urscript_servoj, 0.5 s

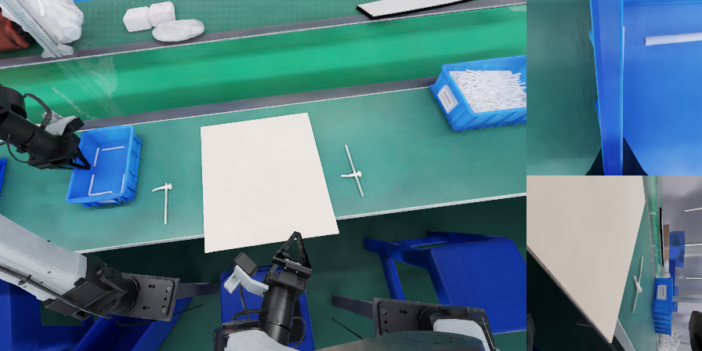R joints 98 127 69 -73 64 51, 115 -29 44, 93 -16 -33, 30 -18 94, 98. L joints 39 114 80 -61 7 27, 282 507 32, 1 -15 -99, 21 -97 15, 4. Camera 49 -4 556, 41 8 -91, 9 -100 -5
servoj([1.7090, 2.2180, 1.2039, -1.2744, 1.1194, 0.8909]) # right
rq_move(2) # right
servoj([0.6735, 1.9954, 1.3992, -1.0614, 0.1250, 0.4693]) # left
rq_move(245) # left

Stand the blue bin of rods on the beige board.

servoj([1.6217, 2.1210, 1.3817, -1.3065, 0.7747, 0.9048]) # right
rq_move(1) # right
rq_move(255) # left
